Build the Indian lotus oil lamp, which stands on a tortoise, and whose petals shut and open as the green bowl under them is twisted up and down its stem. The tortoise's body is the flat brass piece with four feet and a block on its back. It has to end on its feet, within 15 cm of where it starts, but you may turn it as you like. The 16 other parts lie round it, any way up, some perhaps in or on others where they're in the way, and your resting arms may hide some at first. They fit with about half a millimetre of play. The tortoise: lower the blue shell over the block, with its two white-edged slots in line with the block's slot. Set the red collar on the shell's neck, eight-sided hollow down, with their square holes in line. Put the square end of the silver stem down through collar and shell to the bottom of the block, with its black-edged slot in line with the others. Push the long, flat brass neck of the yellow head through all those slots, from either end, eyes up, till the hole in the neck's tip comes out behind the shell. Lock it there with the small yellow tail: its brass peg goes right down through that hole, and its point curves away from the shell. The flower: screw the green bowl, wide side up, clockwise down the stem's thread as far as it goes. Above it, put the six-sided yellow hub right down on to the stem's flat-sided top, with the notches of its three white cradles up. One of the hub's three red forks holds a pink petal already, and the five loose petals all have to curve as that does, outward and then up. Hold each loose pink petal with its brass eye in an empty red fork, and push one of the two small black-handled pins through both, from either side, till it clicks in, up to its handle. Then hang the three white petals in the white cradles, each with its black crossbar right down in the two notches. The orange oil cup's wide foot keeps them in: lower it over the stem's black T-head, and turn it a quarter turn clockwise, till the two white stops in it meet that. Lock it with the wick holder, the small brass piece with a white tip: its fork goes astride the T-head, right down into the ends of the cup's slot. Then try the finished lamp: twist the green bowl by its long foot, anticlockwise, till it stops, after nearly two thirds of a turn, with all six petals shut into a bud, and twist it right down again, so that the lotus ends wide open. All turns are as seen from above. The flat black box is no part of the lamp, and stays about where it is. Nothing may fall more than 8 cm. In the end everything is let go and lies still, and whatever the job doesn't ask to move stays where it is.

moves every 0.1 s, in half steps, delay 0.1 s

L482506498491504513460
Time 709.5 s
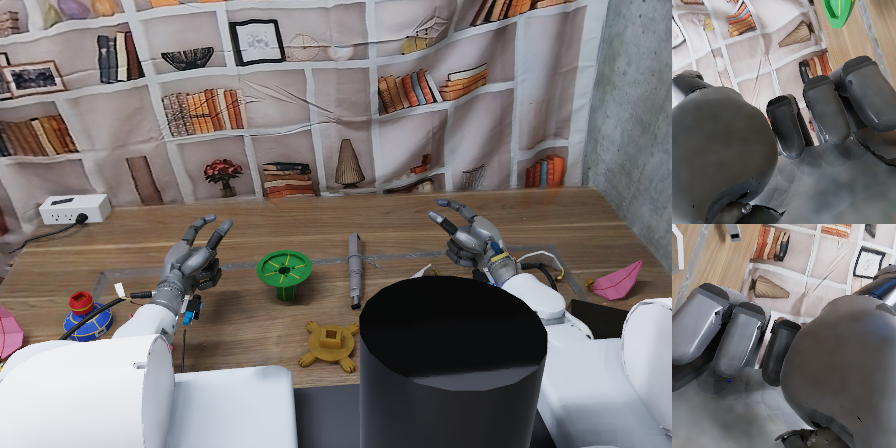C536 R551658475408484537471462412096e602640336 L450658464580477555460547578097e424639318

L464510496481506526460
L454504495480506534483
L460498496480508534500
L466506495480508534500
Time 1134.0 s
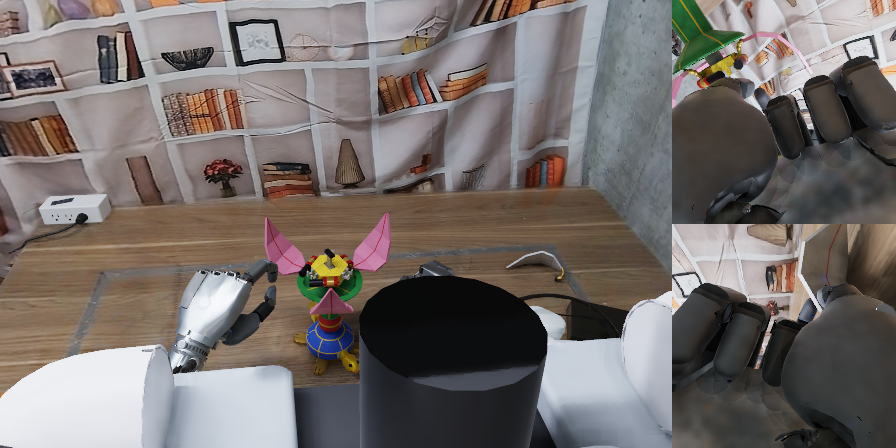C536 R545695466494539592587547486001e606633347 L479649416551540576487416553004e428640280

R504470502
R496462500
R488460495
R488476495
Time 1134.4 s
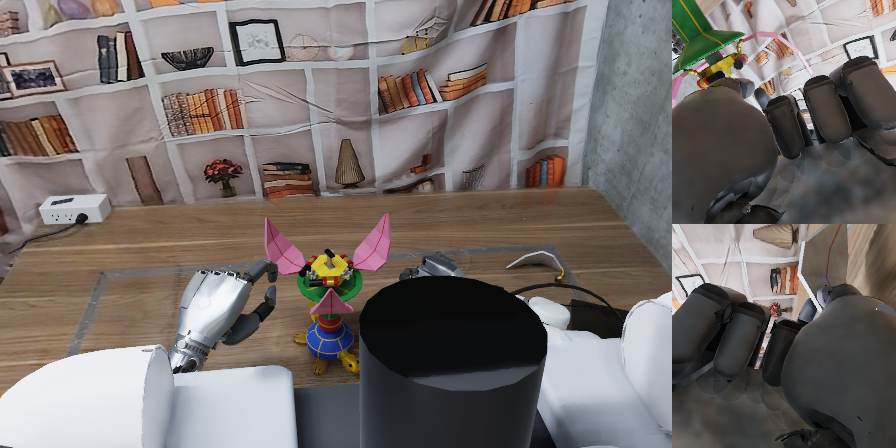C536 R545689467495539592587547485001e610631346 L479649416551540576487416553004e428640280

R494490497
hold
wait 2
R512452501491504505500 L531474527498516500500
R526406503483508508500 L561448556496530500500
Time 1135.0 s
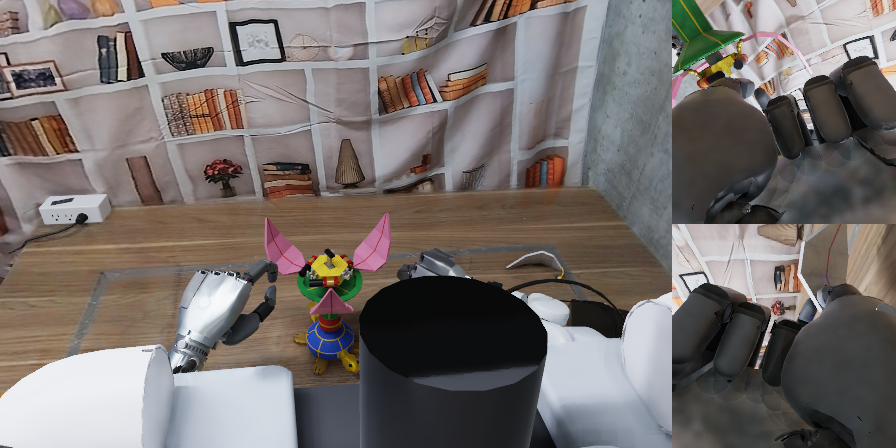C536 R545687466495541591587547484001e613628345 L480649417553541574488417554004e427640282

R522370504483508512500 L567424575498536502500
R506368499480506516500 L564422579498538502500
R498392496480504516500 L537450550502522502500
R498408498485506513500 L512476523504506500500
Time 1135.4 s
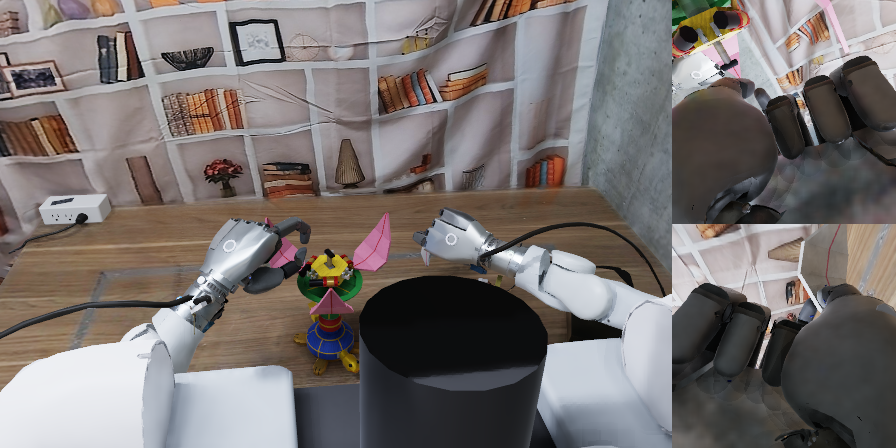C536 R551665467497554584580552470001e626616342 L492637429568543559501419558004e423641301

R498418500483506510500 L504500502
R498442500489504507500
R500440502489504509500
R500434498480508514500
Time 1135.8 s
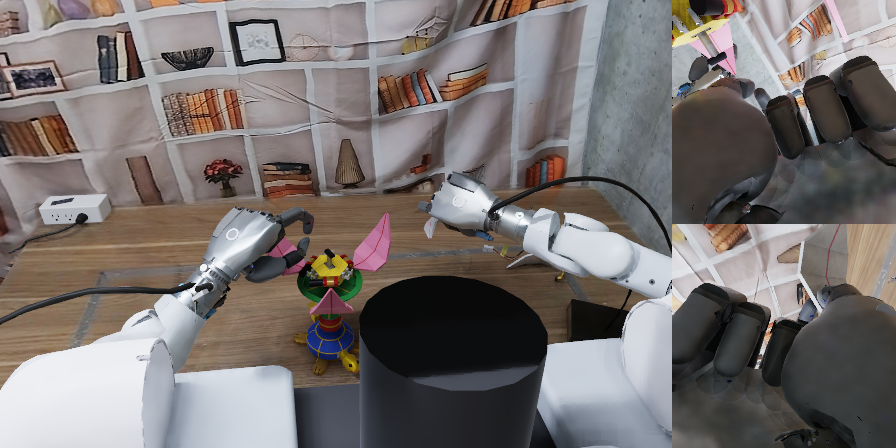C536 R551652467496564577574553460001e631609342 L492635431569543558502418558004e422640305

R502426502485508511500
R496420504483508512500
R494422499476510516500
R498436502485506511500
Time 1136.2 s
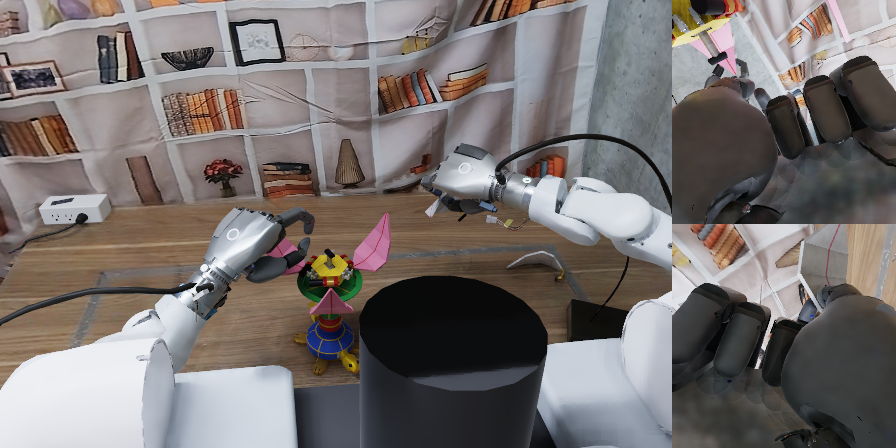C536 R551640466493576565565553446001e633603343 L493635431569542558502418558004e422640305

R494438501485508511500e495502510
R488436497474512516500e490508515
R482422498472512519500
R486424503474512519500
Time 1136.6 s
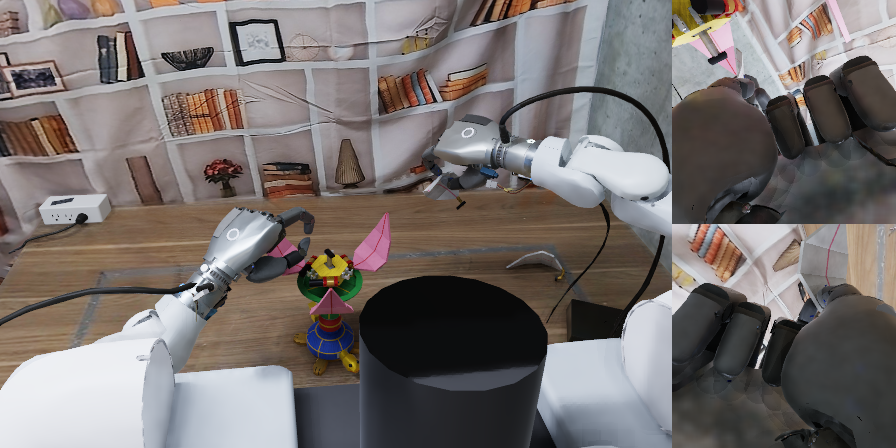C536 R549629465489585551555548432001e632602345 L493635431569542558502418558004e422640305

R480434500474512519500
R478444500472514519500
R472454497472514519500
R468464495472514519500
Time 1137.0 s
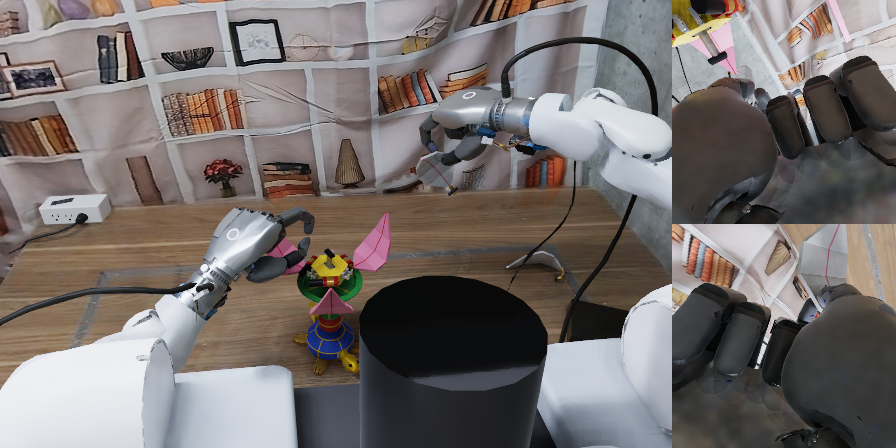C536 R546618464481593532541538417001e629602351 L493635431569542558502418558004e422640305

R462472494470512519500
R460478494470512519500
R458484494472512519500
R456490494470512519500
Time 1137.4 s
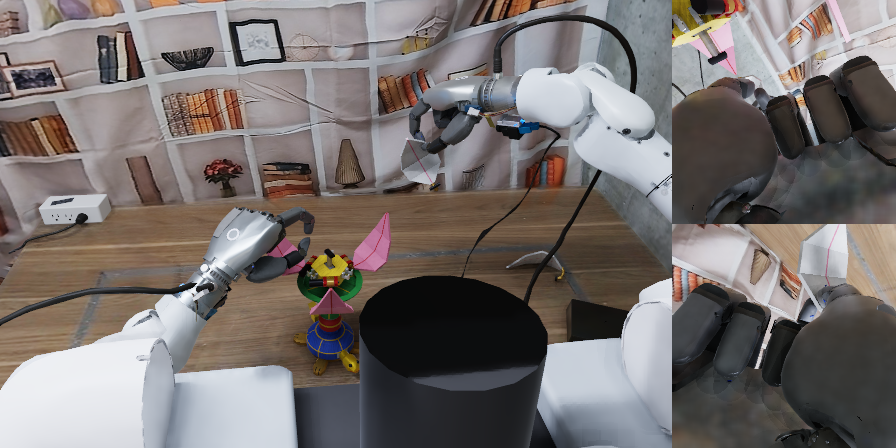C536 R539613463470594514528523407001e624604358 L493635431569542558502418558004e422640305

R451498491470512519500
R450502493470514519500
R447514491468514519500
R441518490470512519500
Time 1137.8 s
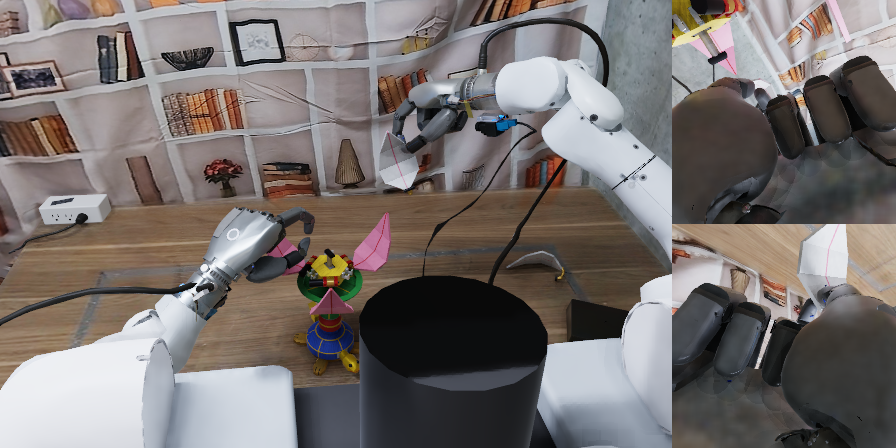C536 R529614462457590496516504401001e617608364 L493635431569542558502418558004e422640305

R439528490470512519500
R439536490468512519500
R462524494481508512500
R466528495485506511500
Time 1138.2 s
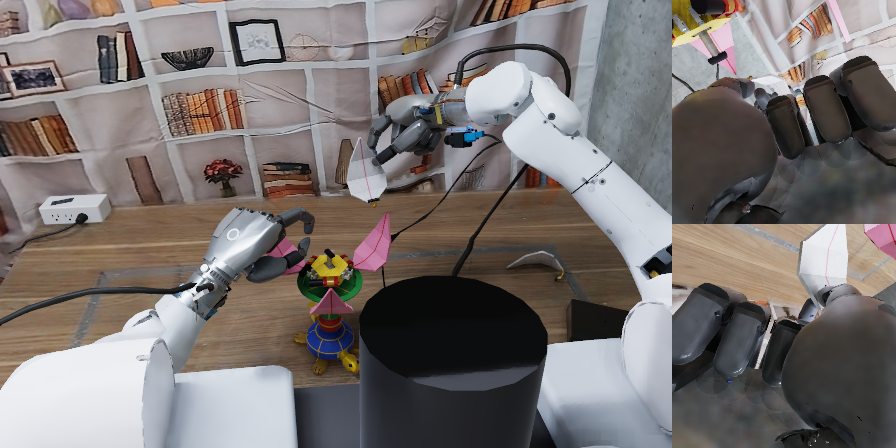C536 R517619459444581482509485402001e608612368 L493635431569542558502418558004e422640305

R456540494481508512500
R449550489477508512500
R455552491481508510500
R460548494485506509500
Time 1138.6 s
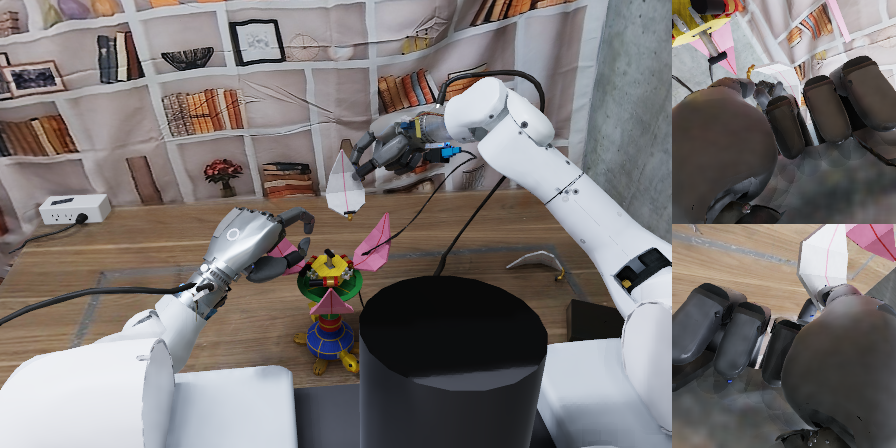C536 R509626458437574476505473404001e602616369 L493635431569542558502418558004e422640305

R465546492487504507500
R476534496492504503500
R486530497494502501500
R488528497496502502500
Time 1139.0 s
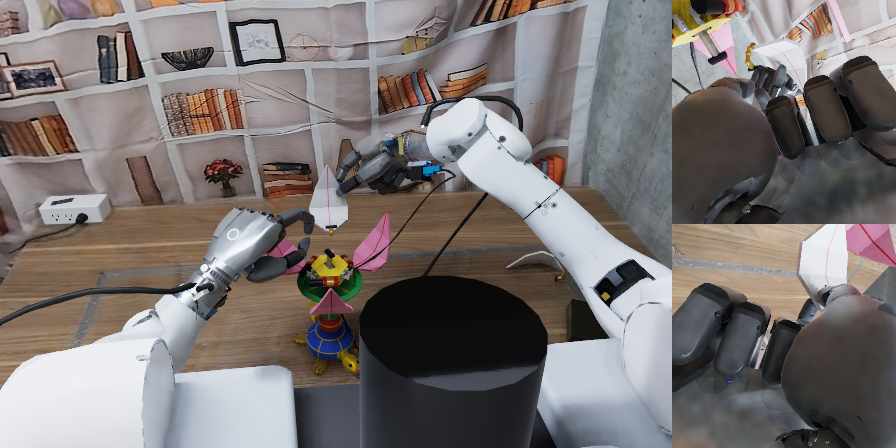C536 R503633457433569473504467406001e597620369 L493635431569542558502418558004e422640305

R490526497
R492522497496500502500
R498518500
R502516502
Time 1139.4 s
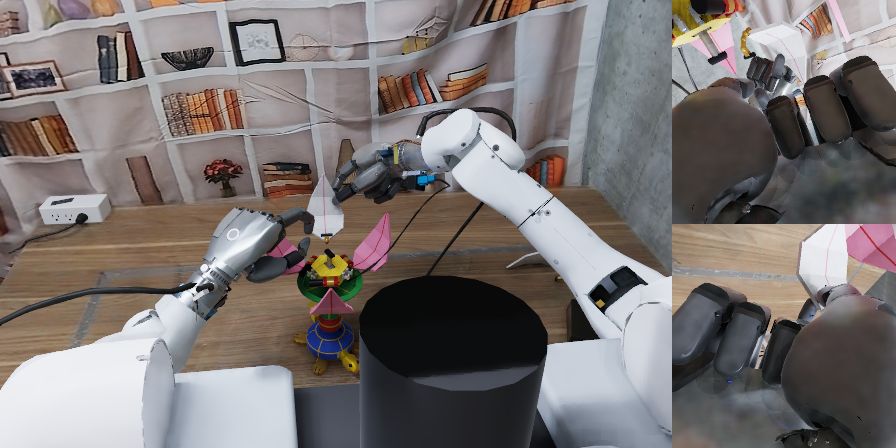C536 R501637457432568472504465407001e596622368 L493635431569542558502418558004e422640305

R502516502
R504518502
R504516502
R504510502
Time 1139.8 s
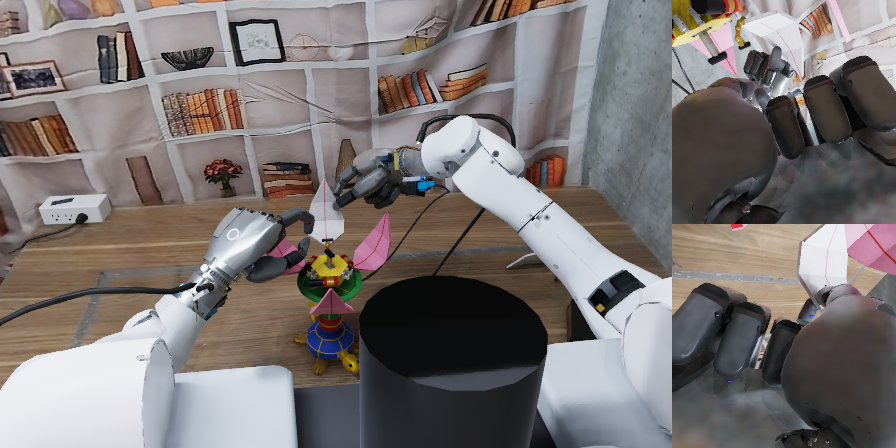C536 R502640457432568471504464407001e596622367 L493635431569542558502418558004e422640305

R502504502
hold
hold
R504502500500504500500
R504502500500508498500
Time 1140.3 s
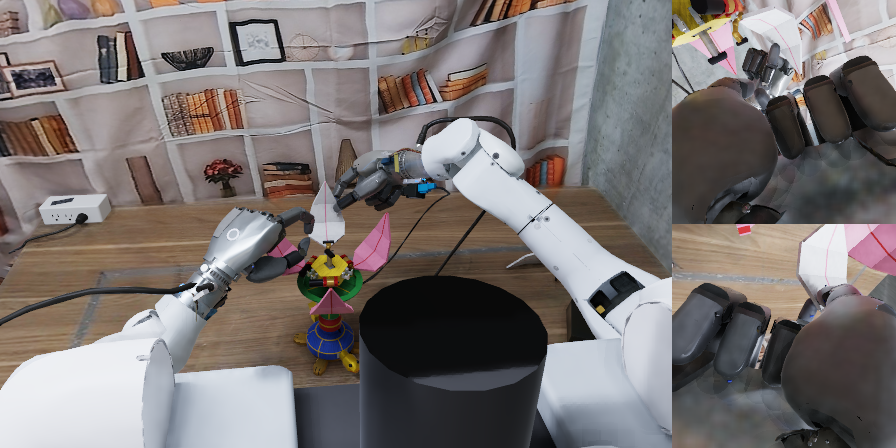C536 R502641457432568472503464407001e596623367 L493635431569542558502418558004e422640305

R502502498500506498500
R500502496500504498500
R498510496
R498512496
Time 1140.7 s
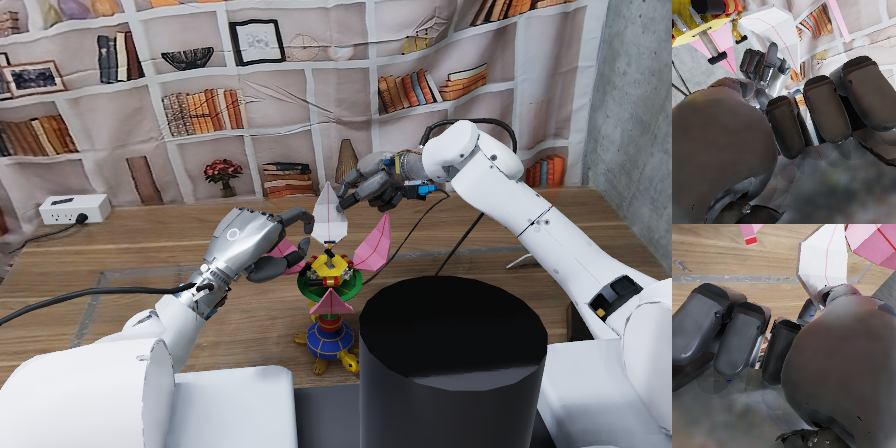C536 R503642458432568475499464407001e596623366 L493635431569542558502418558004e422640305

R498514496
R498512498
R498512500
R498512500
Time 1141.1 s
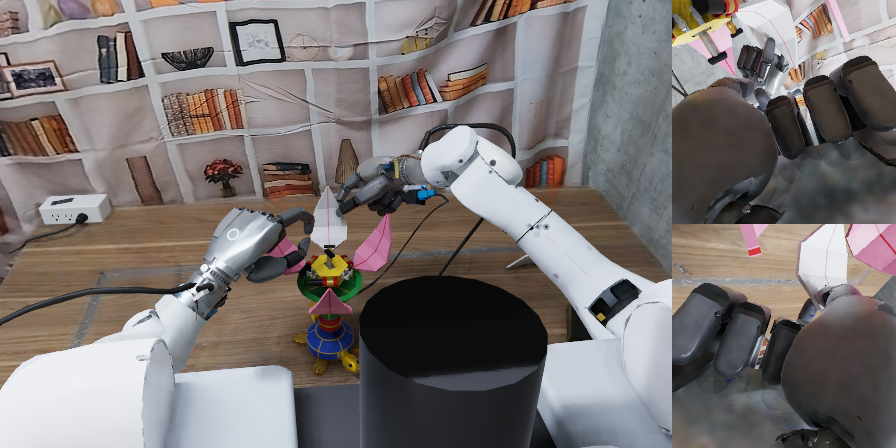C536 R503644457432568475499464407001e596624365 L493635431569542558502418558004e422640305

R498512498
R498512498
R498512498
R498514500
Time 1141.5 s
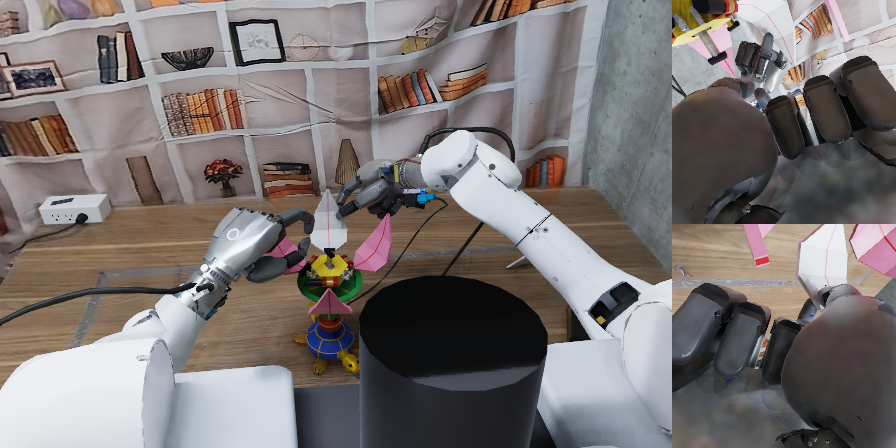C536 R503645457432568475499464407001e596625365 L493635431569542558502418558004e422640305

R498514498
R498514498
R498508498
R498504498
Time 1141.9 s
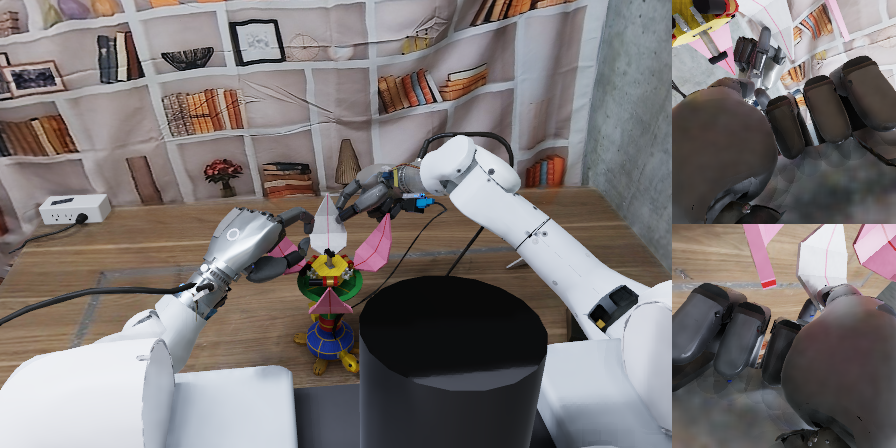C536 R503647457432568475499464407001e596625364 L493635431569542558502418558004e422640305

hold
hold
hold
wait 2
R498502498500500500524
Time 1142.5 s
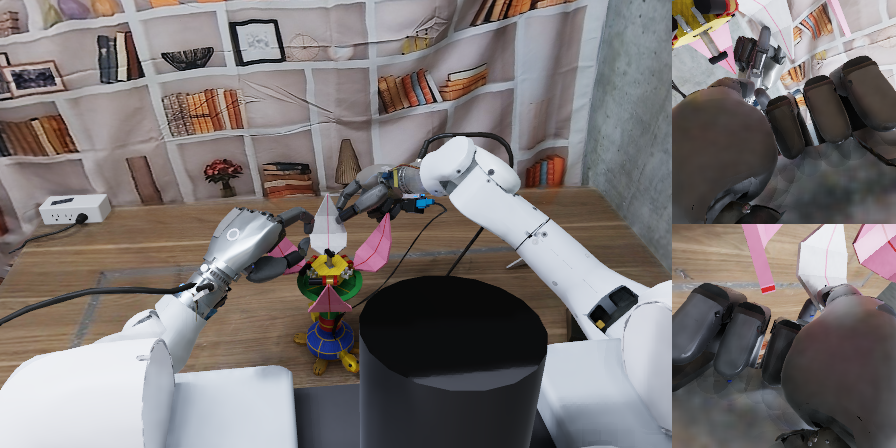C536 R503648457432569475499464407001e596626364 L493635431569542558502418558004e422640305

R498502500500500500524
R500500500500500500514
hold
hold
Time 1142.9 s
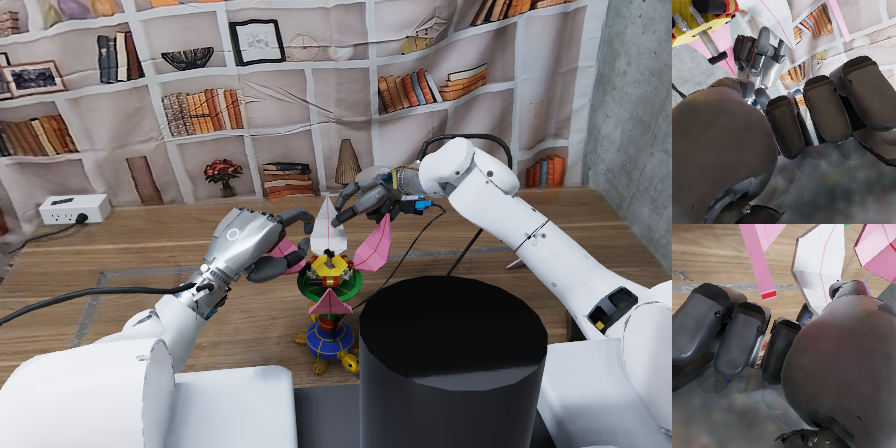C536 R503648457432569475499464407021e596626364 L493635431569542558502418558004e422640305

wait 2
R510488505
R521476510
R529468515
R529466515
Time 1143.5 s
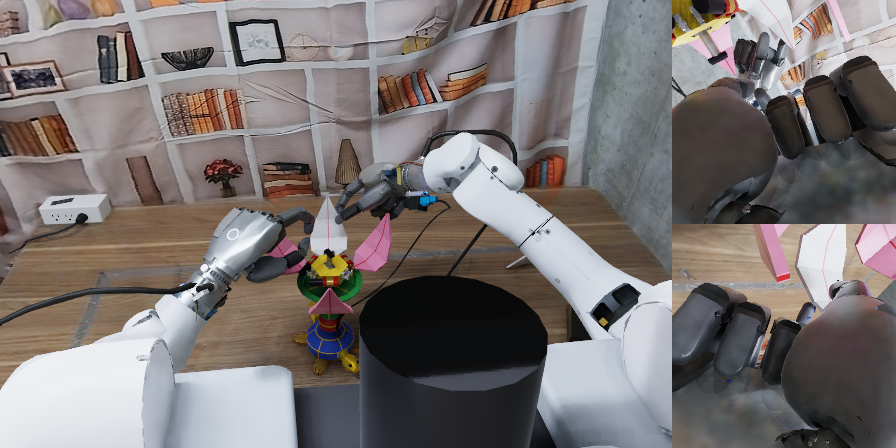C536 R505646457432569474499464407021e597625365 L493635431569542558502418558004e422640305

R533464513
R539460514
R527472513
R509486507
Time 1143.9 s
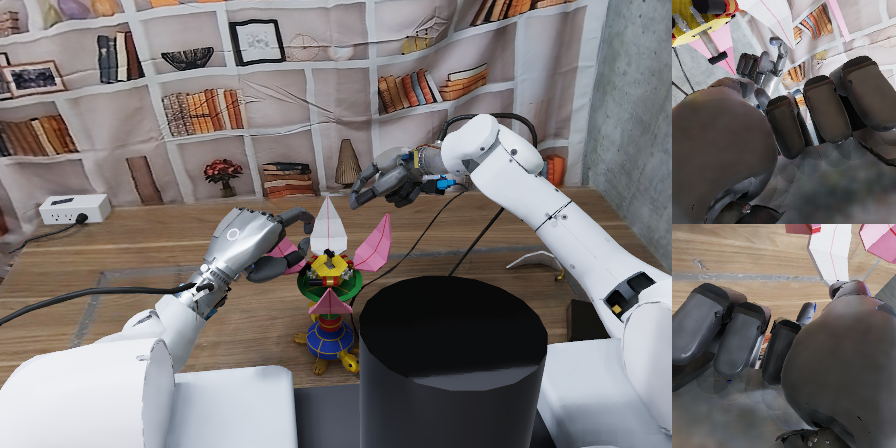C536 R512640460432569475498464407021e600622366 L493635431569542558502418558004e422640305

hold
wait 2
R530496501506504497500
R560492504513506491500
R574492505517508488500
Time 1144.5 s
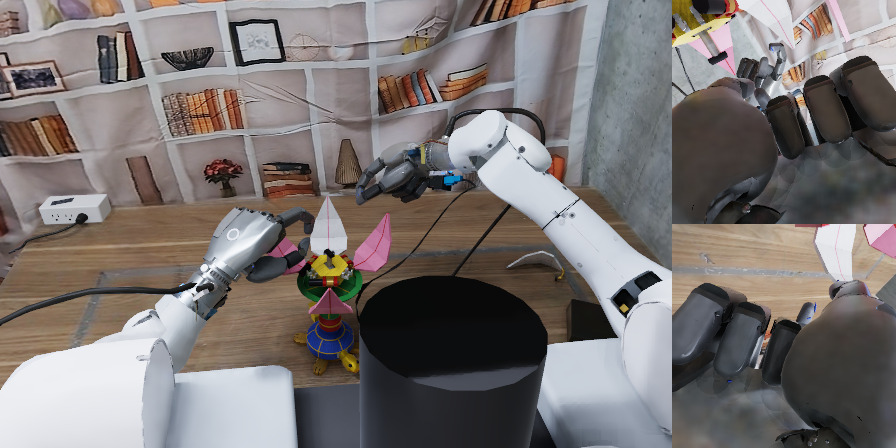C536 R516638461433571478496467406021e603621365 L493635431569542558502418558004e422640305

R546492503511506491500
R545500490513506489500
R560504484518508486500
R568508479518510486500
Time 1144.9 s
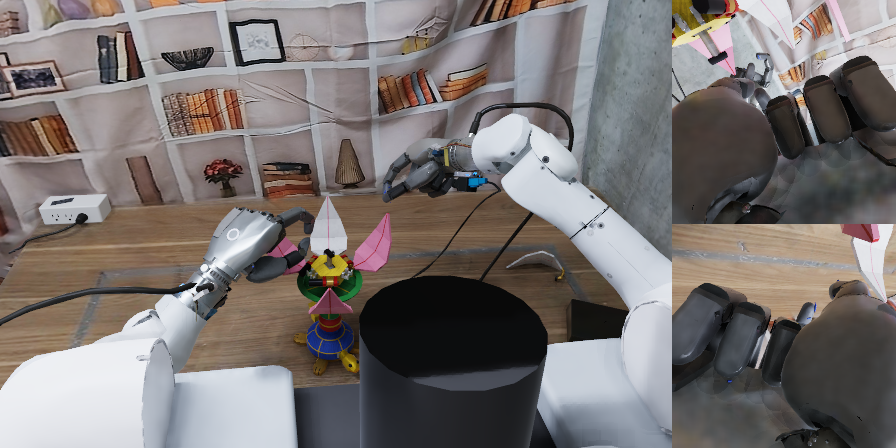C536 R528637461438578489489478403021e610621358 L493635431569542558502418558004e422640305

R561512472520508486500
R562518468520508484500
R556520467518508486500
R552520463518510486500
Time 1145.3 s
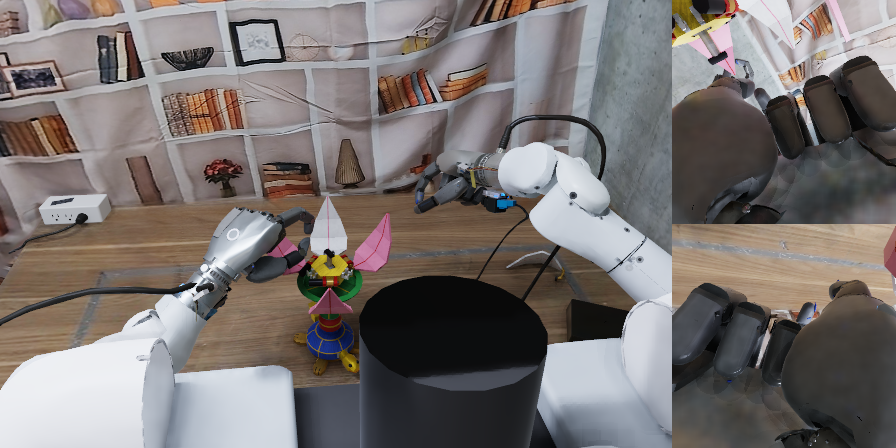C536 R541640456447585505481493402021e619622346 L493635431569542558502418558004e422640305

R553526457520510484500
R547528454518508486500
R543534450516508485500
R543536448518510486500
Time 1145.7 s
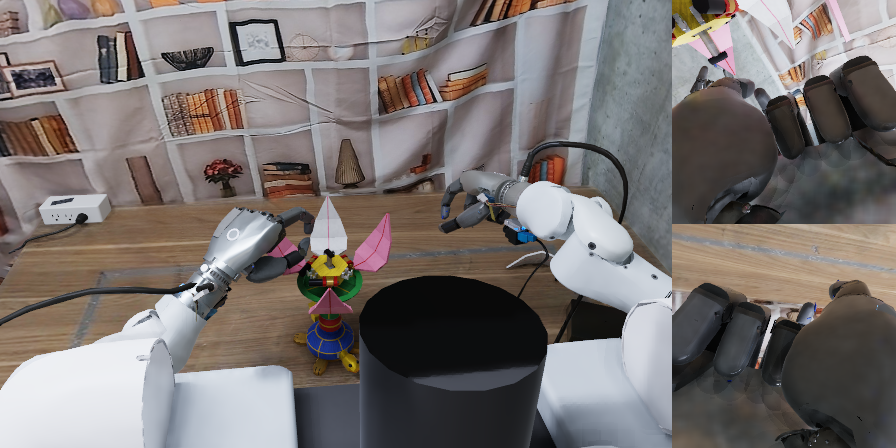C536 R552644449458588521474510404021e626622332 L493635431569542558502418558004e422640305

R540540444518508486500
R522528462509504491500e517488453
R520530462507504493500e512488459
R526532456515508487500
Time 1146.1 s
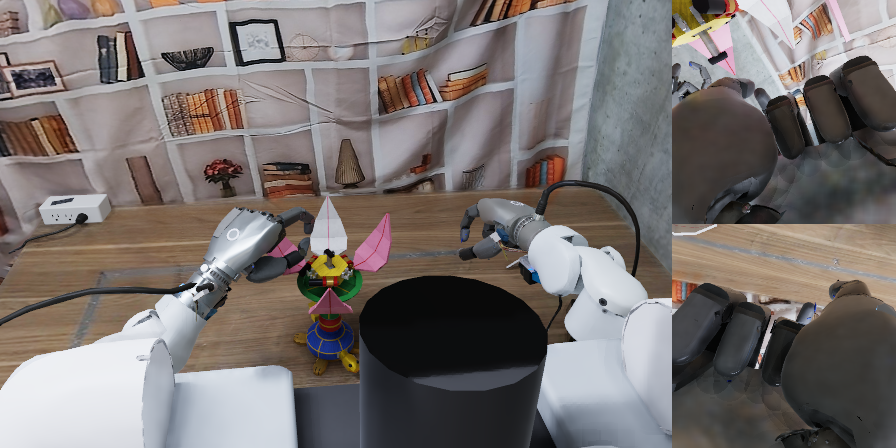C536 R559650441467588533470523407021e629621318 L493635431569542558502418558004e422640305

R528552441513508487500
R515542451507504493500
R513542451507504493500
R517540449513508489500
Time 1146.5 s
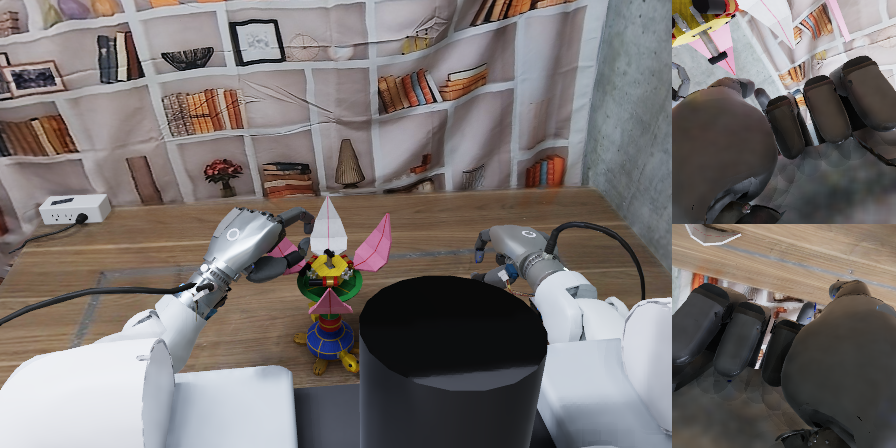C536 R565656433476587543468535412021e630620307 L493635431569542558502418558004e422640305

R519558436509508489500
R511548451505504492500
R513548453505504492500
R515544447511506489500
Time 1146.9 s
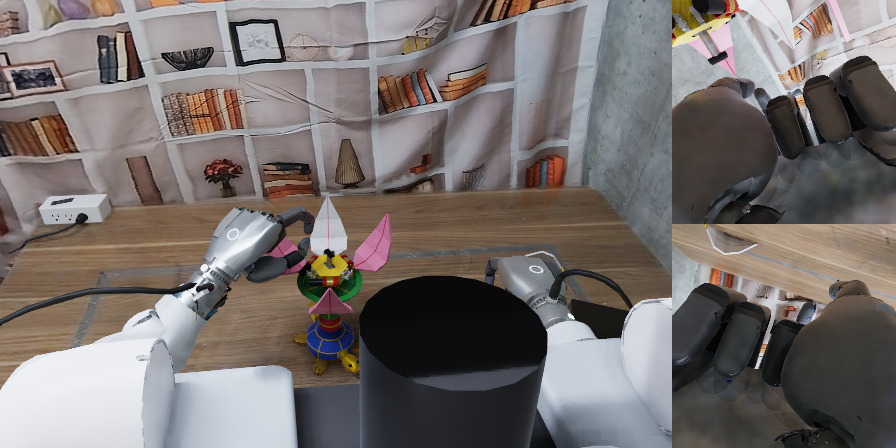C536 R568663424484584552467545417021e629621298 L493635431569542558502418558004e422640305

R517560433509508489500
R509548453505506492500
R507546454505506492500
R509544449511506491500
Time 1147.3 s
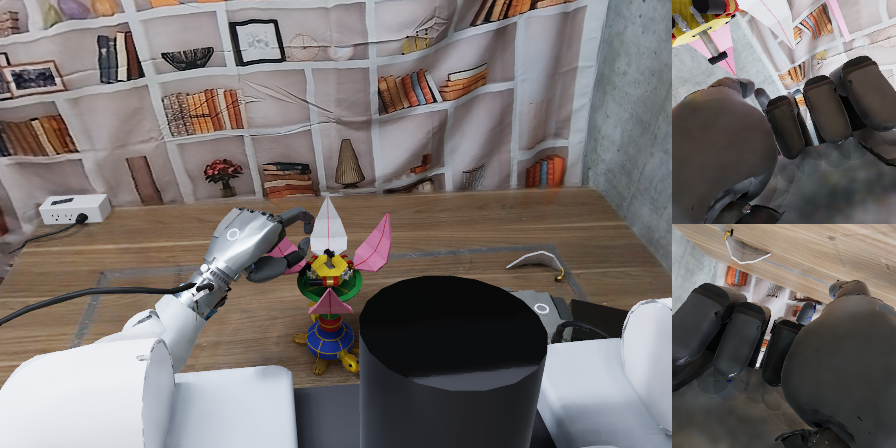C536 R570670414492580560467554423021e626623290 L493635431569542558502418558004e422640305

R510558439507506491500
R509546455503504494500
R503534466502502496500
R501530470505502494500
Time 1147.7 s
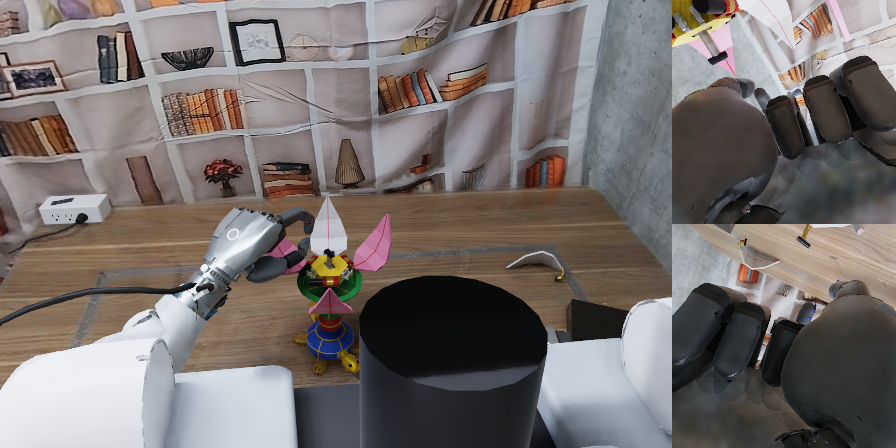C536 R572677406498576565467561428021e621625283 L493635431569542558502418558004e422640305

R499532468
R499528472500502496500
R500520478
R500516482502502498500
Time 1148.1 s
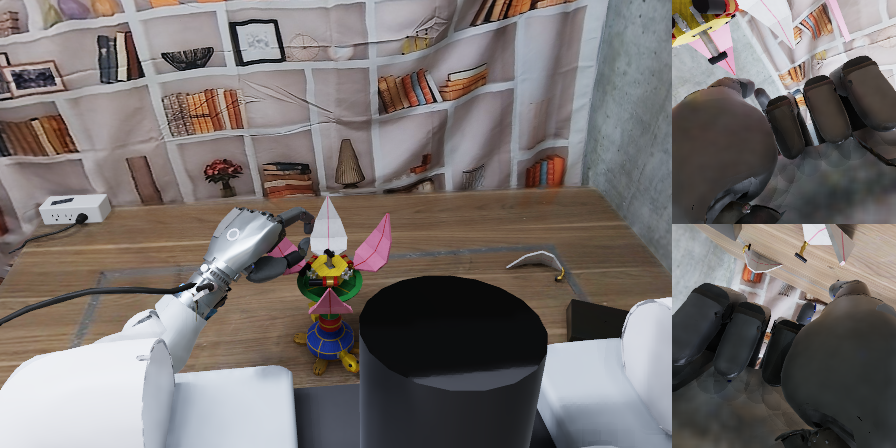C536 R572681401501574567468563430021e618626280 L493635431569542558502418558004e422640305

R501514486
R500516484500502498500
R500514484
R500514484500500498500
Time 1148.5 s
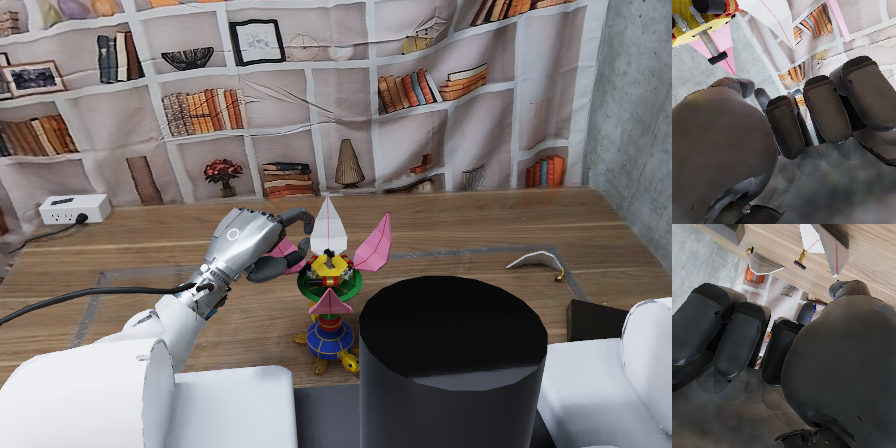C536 R572683398503573568468565431021e616627278 L493635431569542558502418558004e422640305

R501510490
R501506494
R498504498
R498502498
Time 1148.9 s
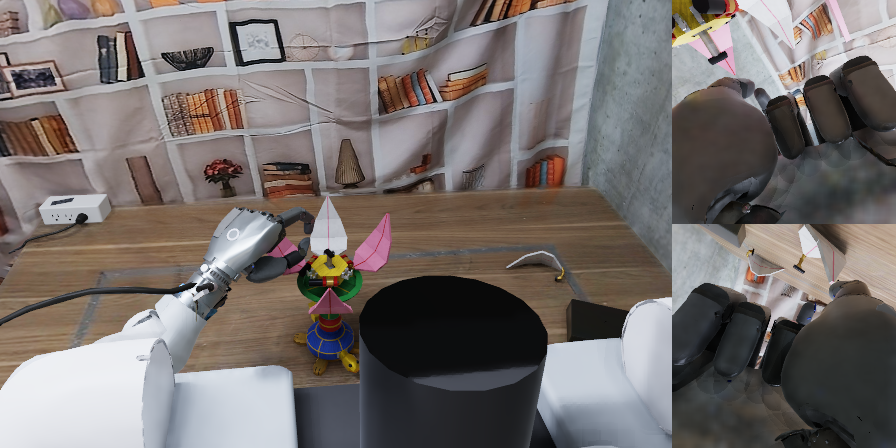C536 R572685397503573568468565431021e615628278 L493635431569542558502418558004e422640305

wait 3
R500520516
R501538534
R502538538
R501530532
R504520524
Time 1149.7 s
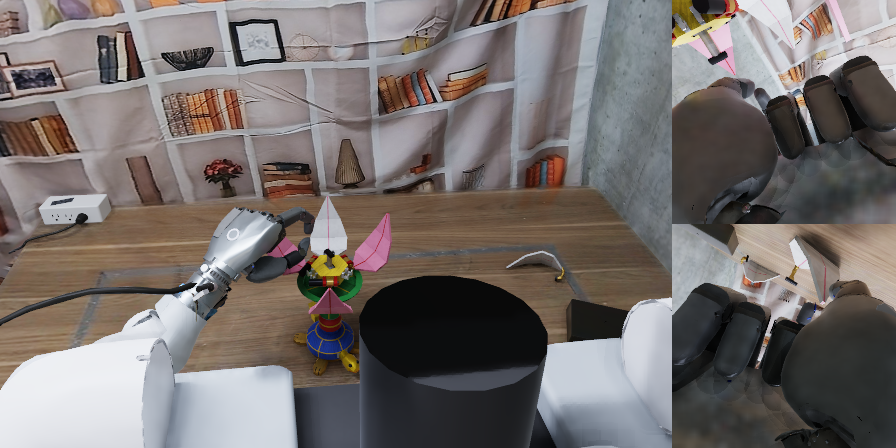C536 R572691402503573568468565431021e613631281 L493635431569542558502418558004e422640305

R506512521
R506510519
R504510517
R501512514
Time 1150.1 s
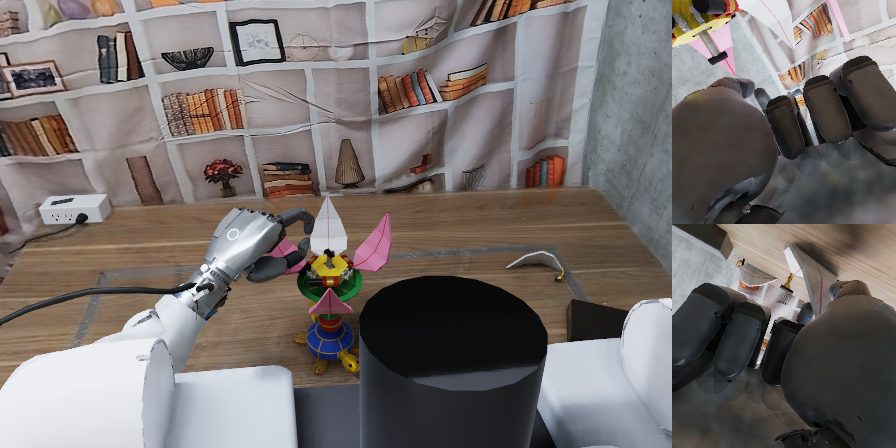C536 R573694405503574568468565431021e611634284 L493635431569542558502418558004e422640305

R495514510
R496510504500502500477
R498504500500502500477
R500496500
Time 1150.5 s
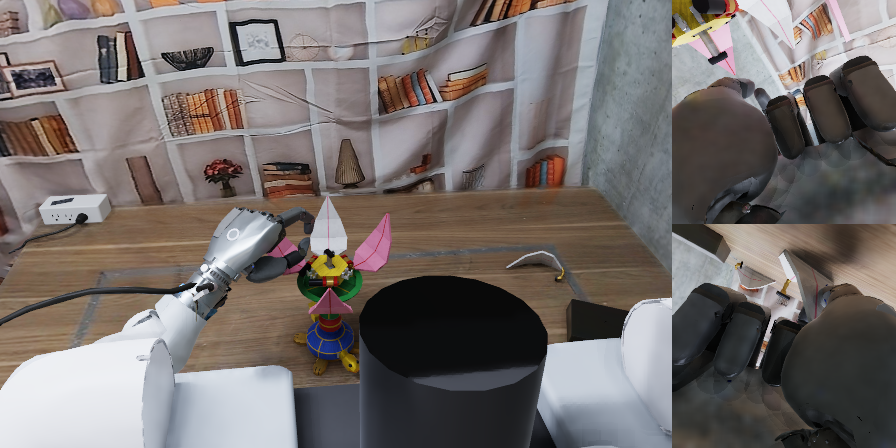C536 R572696407503573568468565431002e610635285 L493635431569542558502418558004e422640305

R500492500
R500482500
R500472500
R500464502
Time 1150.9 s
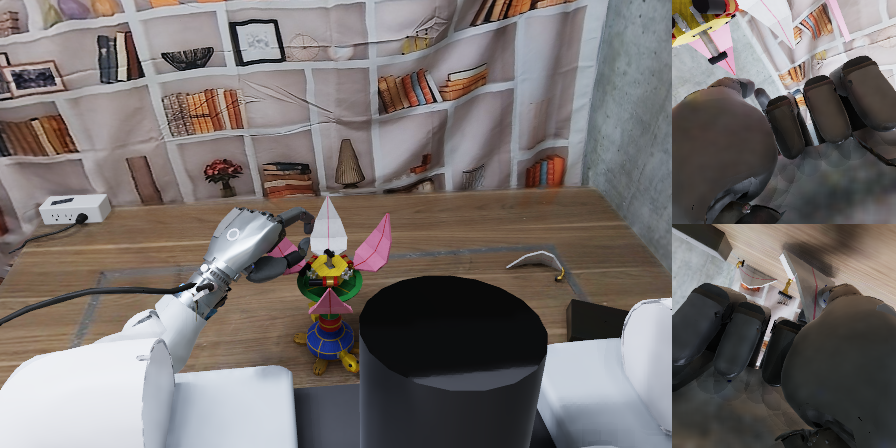C536 R572694407504574568467565431001e610635285 L493635431569542558502418558004e422640305

R502458504
R502470504
R502486502
hold
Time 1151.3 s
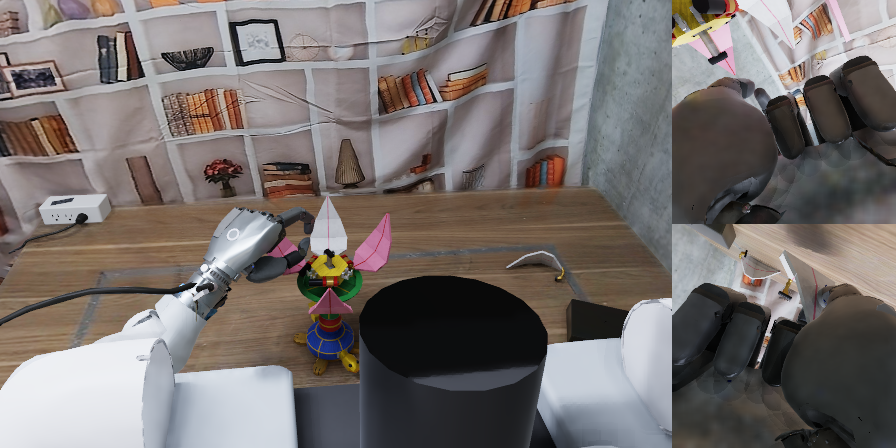C536 R572689407503573568467565431001e613633284 L493635431569542558502418558004e422640305

hold
hold
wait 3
R498458520495494506500
R496418540491488511500
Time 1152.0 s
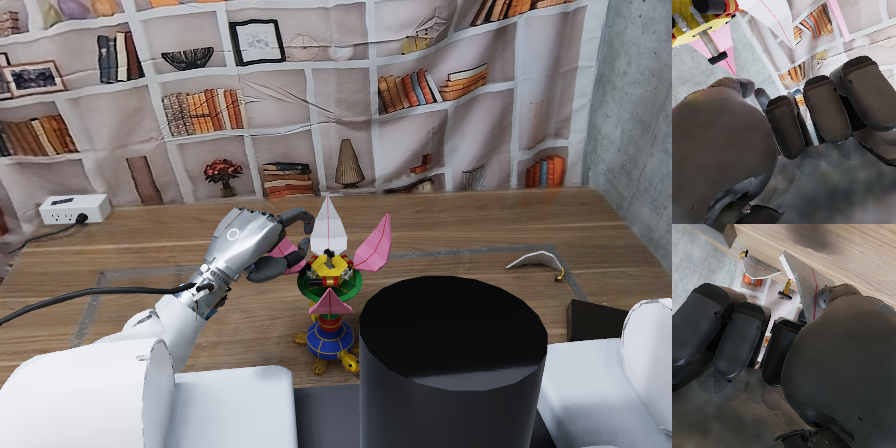C536 R572688407503575566468564430001e614632285 L493635431569542558502418558004e422640305

R486384557495484514500
R478382558492484515500
R470386559490480517500
R462384562490478517500
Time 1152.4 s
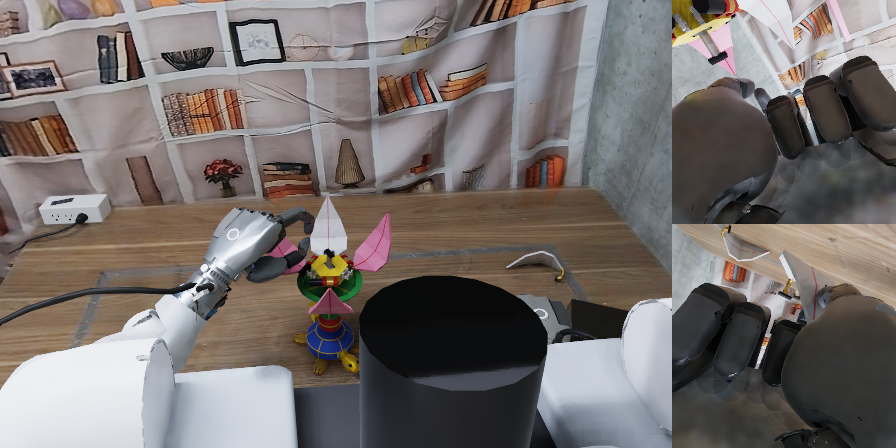C536 R569670417488580559470553421001e627622292 L493635431569542558502418558004e422640305

R456384562492476515500
R452384559493474513500
R450384555491472511500
R448382553493472511500
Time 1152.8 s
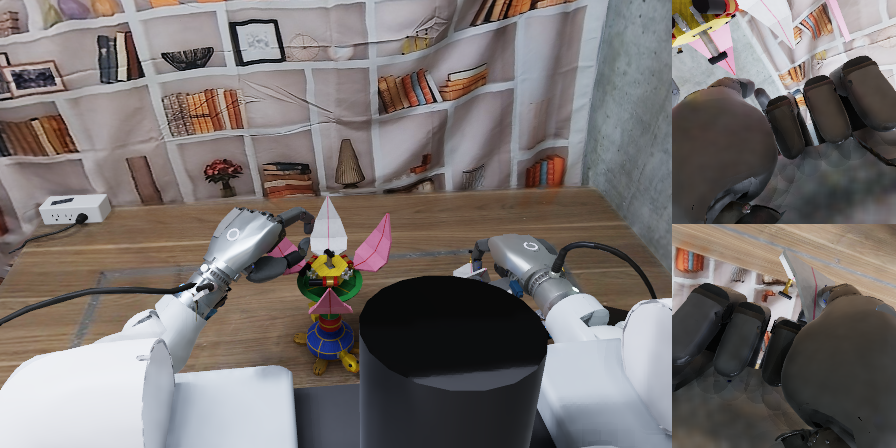C536 R559652427469584545480540411001e635613303 L493635431569542558502418558004e422640305

R447382547493468509500
R446386541491466507500
R450396535492468503500
R449404527494466503500
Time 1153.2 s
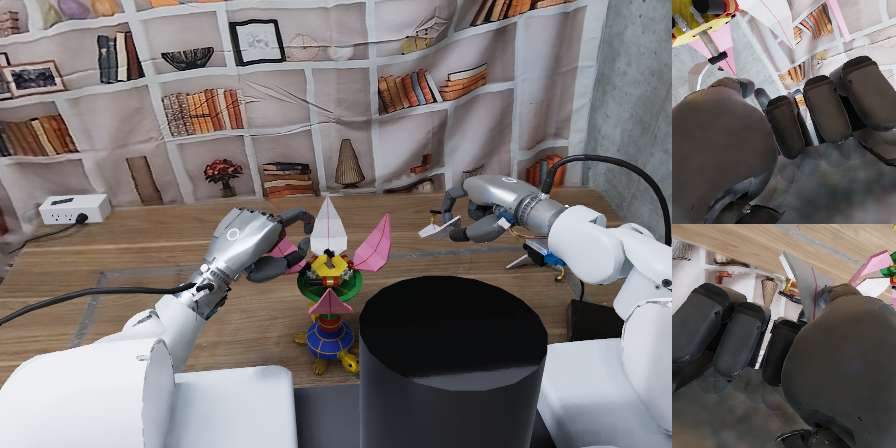C536 R546631434454585526500530404001e637607316 L493635431569542558502418558004e422640305

R452416515494464501500
R457426510492464499500
R462434502492464495500e484494579
R464442496495464493500e474510578
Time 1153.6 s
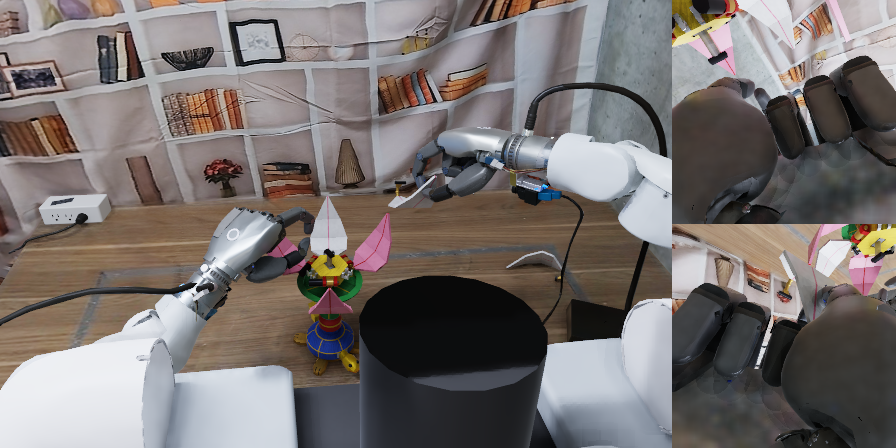C536 R536616434449586507526523406001e637600332 L493635431569542558502418558004e422640305

R463454488494464495500
R467464485495464493500
R474480477497464490500
R477490474499464488500
